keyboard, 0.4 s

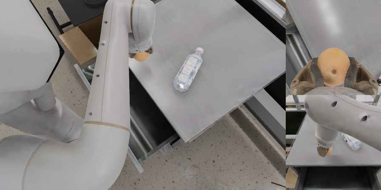R -8 614 413, 8 96 27, 98 -13 16, 59. Camera 685, 0 93 36, 100 0 0

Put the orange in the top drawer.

> a40 f34 s93 k2 e1 x41
